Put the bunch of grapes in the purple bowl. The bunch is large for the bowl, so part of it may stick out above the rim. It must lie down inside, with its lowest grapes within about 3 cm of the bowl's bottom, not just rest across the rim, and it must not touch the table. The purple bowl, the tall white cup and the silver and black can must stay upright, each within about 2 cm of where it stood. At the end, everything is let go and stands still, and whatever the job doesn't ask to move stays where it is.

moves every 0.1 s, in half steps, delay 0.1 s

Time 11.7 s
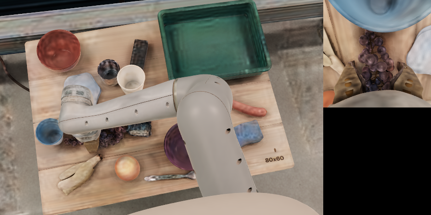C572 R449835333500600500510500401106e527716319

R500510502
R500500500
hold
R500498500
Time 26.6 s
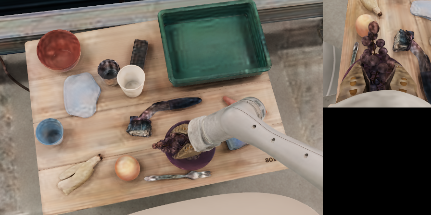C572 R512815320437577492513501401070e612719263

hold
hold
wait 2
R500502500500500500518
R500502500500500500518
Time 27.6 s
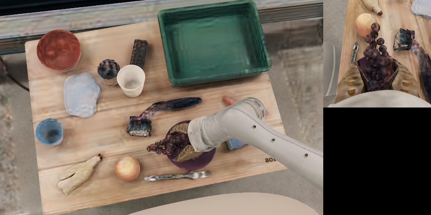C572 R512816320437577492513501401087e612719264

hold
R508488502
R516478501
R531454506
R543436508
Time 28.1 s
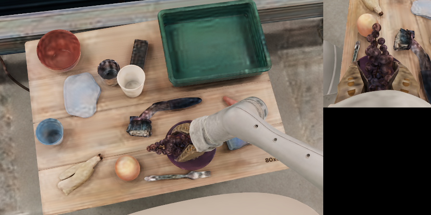C572 R514813320437577491514500401087e613717262

R545428511
R541426510
R535422509
R533422508
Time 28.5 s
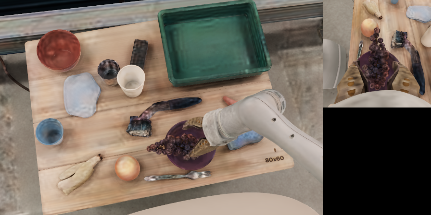C572 R521802321437577491514500401087e614712255

R529420506
R526420505
R515450505
R506480503
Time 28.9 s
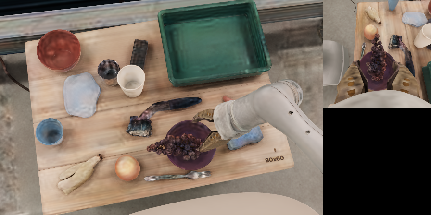C572 R527785322437577491514500401087e613704249

R500494500
R500496500
R500496500
R500496500
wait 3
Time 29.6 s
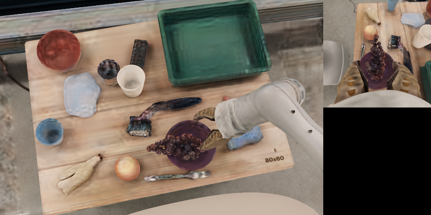C572 R527784322437577492514501401087e612703248

hold
hold
hold
hold
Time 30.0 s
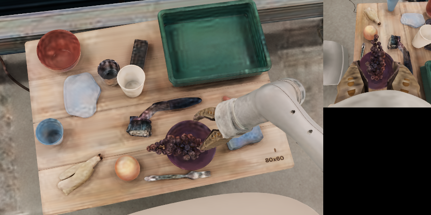C572 R527784322437577492514501401087e612703248

hold
hold
hold
hold
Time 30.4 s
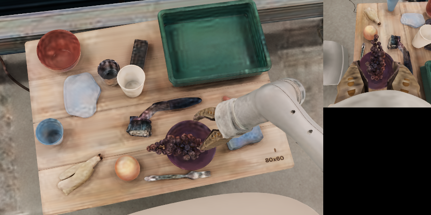C572 R527784322437577492514501401087e612703248

hold
hold
hold
hold
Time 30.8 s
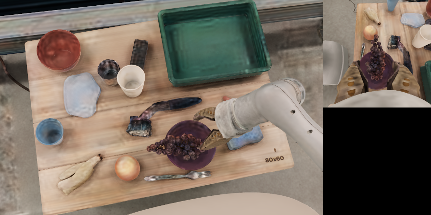C572 R527784322437577492514501401087e612703248

done
